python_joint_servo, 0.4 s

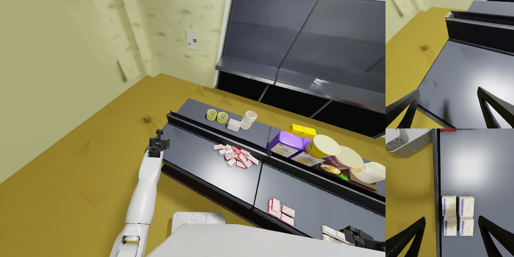R joints -7 -91 91 77 -28 22 13, 65 -712 118, 8 19 -98, 90 -43 -1, 80. L joints -4 8 0 -88 0 32 0, 605 295 177, 79 7 -61, -2 -99 -14, 89. Torso joints -76. Base. Camera 158 60 955, 58 1 -82, 2 -100 0
right.servo_j([-0.130, -1.592, 1.587, 1.337, -0.492, 0.380, 0.225])
right.gripper.move(0.080)
left.servo_j([-0.077, 0.142, 0.001, -1.539, -0.004, 0.557, 0.007])
left.gripper.move(0.089)
torso.move(-0.076)
base.move(0.000, 0.000, 0.000)

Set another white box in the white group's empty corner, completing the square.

right.servo_j([-0.159, -1.670, 1.551, 1.494, -0.490, 0.305, 0.248])
right.gripper.move(0.085)
